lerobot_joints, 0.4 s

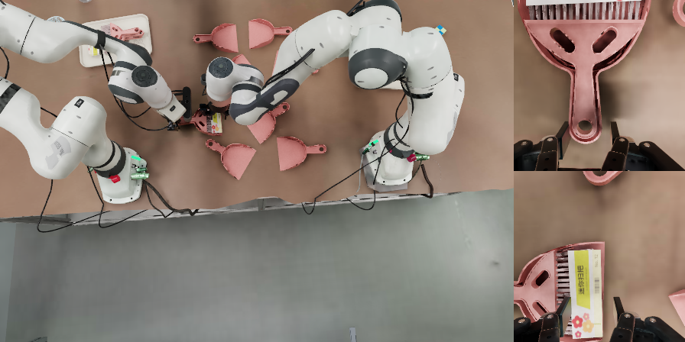R joints 63 38 12 -104 -10 150 80, 167 138 42, 0 15 -99, 3 -99 -15, 51. L joints 59 49 -84 -170 87 132 -17, 164 308 25, 0 -1 -100, -100 0 0, 48. Camera -315 8 1161, 22 -1 -98, -7 -100 -1
{"right_j1.pos": 63.1, "right_j2.pos": 37.9, "right_j3.pos": 12.4, "right_j4.pos": -104.5, "right_j5.pos": -10.4, "right_j6.pos": 149.8, "right_j7.pos": 79.8, "right_grip.pos": 58, "left_j1.pos": 59.0, "left_j2.pos": 49.1, "left_j3.pos": -83.9, "left_j4.pos": -169.6, "left_j5.pos": 87.2, "left_j6.pos": 131.8, "left_j7.pos": -16.8, "left_grip.pos": 54}

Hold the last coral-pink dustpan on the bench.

{"right_j1.pos": 62.9, "right_j2.pos": 40.4, "right_j3.pos": 12.7, "right_j4.pos": -101.9, "right_j5.pos": -10.5, "right_j6.pos": 149.9, "right_j7.pos": 78.5, "right_grip.pos": 57, "left_j1.pos": 56.2, "left_j2.pos": 49.0, "left_j3.pos": -80.5, "left_j4.pos": -168.2, "left_j5.pos": 89.4, "left_j6.pos": 132.2, "left_j7.pos": -18.0, "left_grip.pos": 54}
